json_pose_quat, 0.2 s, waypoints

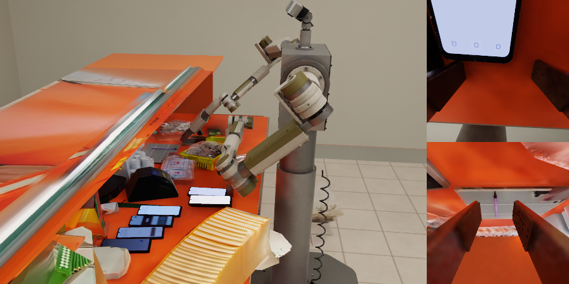R 547 -464 79, 66 0 -75, -1 100 0, 39. L 265 -31 14, -1 0 -100, 8 -100 0, 84. Camera 98 1766 884, 12 -93 -34, -99 -13 0
{"right": {"position": [0.547, -0.464, 0.079], "rotation": [0.355, -0.005, 0.935, -0.001], "gripper": 0.039}, "left": {"position": [0.265, -0.031, 0.014], "rotation": [0.000, 0.999, 0.042, -0.003], "gripper": 0.084}}

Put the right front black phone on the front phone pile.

{"right": {"position": [0.547, -0.463, 0.079]}, "left": {"position": [0.269, -0.030, 0.026], "rotation": [-0.001, 0.999, 0.044, 0.000]}}
